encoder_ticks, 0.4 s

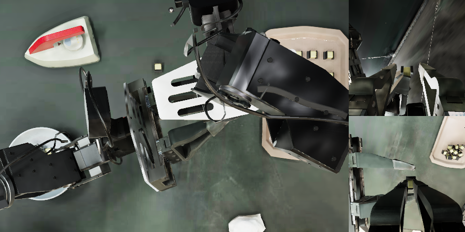R joints -25 24 -40 -1 104 52, 206 -52 270, 0 0 -100, 20 -98 0, 12. L joints 20 18 32 1 -65 -28, 199 -49 251, 34 -90 28, 87 19 -46, 42. Camera 145 7 861, 7 0 -100, -1 -100 0
1762,2324,1598,2032,3235,2644,12,2279,2254,2410,2058,1307,1725,42

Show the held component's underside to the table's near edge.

1762,2324,1598,2032,3235,2644,0,2280,2254,2410,2059,1308,1724,6
